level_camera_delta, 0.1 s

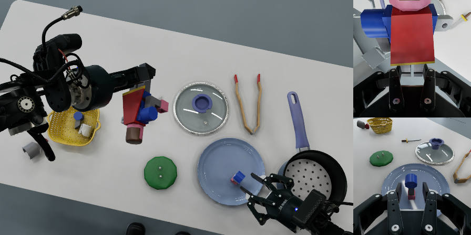R 192 900 79, -65 50 57, 67 2 75, 43. L -75 642 272, 55 70 45, -79 61 1, 43. Camera 992, 0 96 28, 100 0 0

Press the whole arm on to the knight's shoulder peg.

R489506510500500501501 L500500500500500500457
